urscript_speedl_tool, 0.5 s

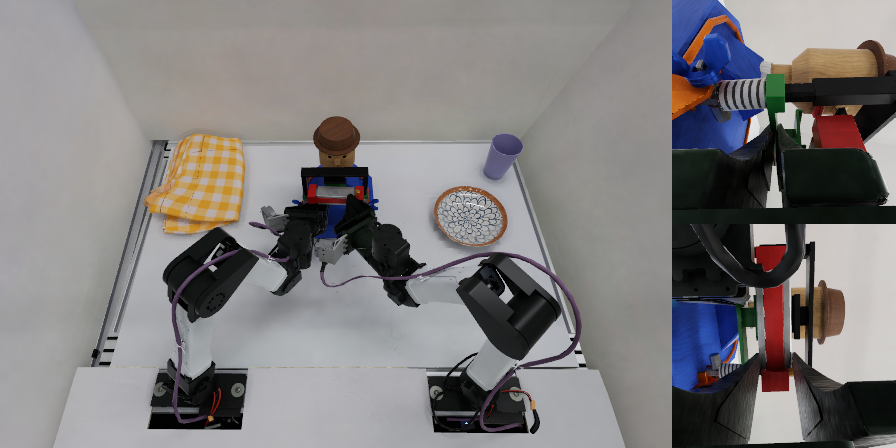R 17 753 523, -59 7 80, 0 -100 9, 31. L -47 803 577, 9 6 99, 0 -100 6, 5. Camera 935, -2 85 53, 100 2 0

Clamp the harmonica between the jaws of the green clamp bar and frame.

speedl(in_tool([0.001, -0.001, 0.000, 0.00, 0.00, 0.00]), a=5) # right
rq_move(255) # right
speedl(in_tool([0.000, 0.000, 0.000, 0.00, 0.01, 0.00]), a=5) # left
rq_move(255) # left
